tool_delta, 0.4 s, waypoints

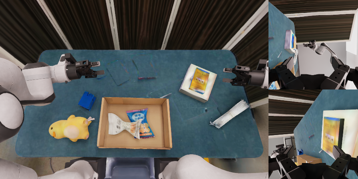R 478 690 344, -82 46 34, 42 89 -19, 85. L -162 623 349, 99 -2 14, -1 -100 -6, 85. Camera 874, 0 93 36, 100 0 0

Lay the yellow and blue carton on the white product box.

done
